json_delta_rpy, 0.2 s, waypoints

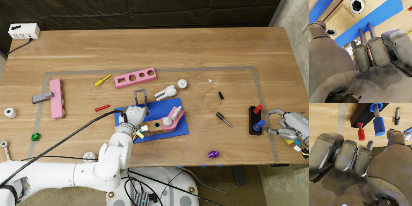R 426 -469 107, 27 52 -81, -94 34 -9, 37, tips -66 -141 228, -62 -188 229, -31 -146 129, -10 -149 126, 9 -156 117. L 449 12 94, 3 -17 -99, 99 12 1, 67, tips -59 127 220, -60 209 221, -20 149 122, 1 151 118, 20 157 110. Camera 107 0 1036, 42 -2 -91, -6 -100 0

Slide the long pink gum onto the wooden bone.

{"right": {"position": {"x": 0.7, "y": 0.3, "z": -0.4}, "rotation": {"roll": -0.1, "pitch": -0.5, "yaw": 0.1}, "grip": 0.42, "thumb": {"thumb_x": 0.4, "thumb_y": -0.8, "thumb_z": -0.2}, "index": {"index_x": 0.3, "index_y": 0.7, "index_z": -0.1}, "ring": {"ring_x": 0.0, "ring_y": -0.1, "ring_z": -0.1}}, "left": {"position": {"x": -1.2, "y": -1.0, "z": -5.5}, "rotation": {"roll": 0.1, "pitch": 0.3, "yaw": -0.4}, "grip": 0.71}}
